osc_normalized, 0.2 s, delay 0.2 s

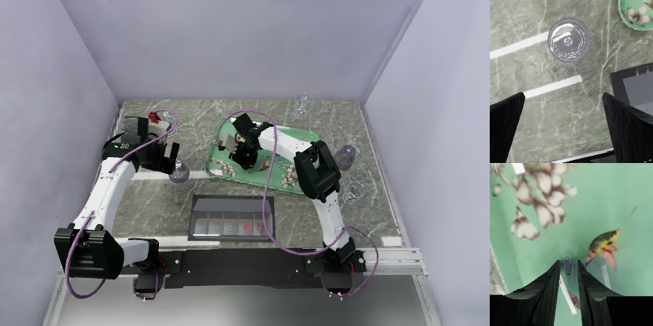R 368 -8 23, 9 39 -92, 97 -24 -1, 18. L 290 276 168, 54 -16 -83, -29 -96 -1, 86. Camera -178 6 948, 52 -1 -86, -1 -100 1

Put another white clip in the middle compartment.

[0.004, 0.000, 0.010, 0.008, -0.006, 0.001, 0.64, 0.000, 0.000, 0.000, 0.000, 0.000, 0.000, -1.00]
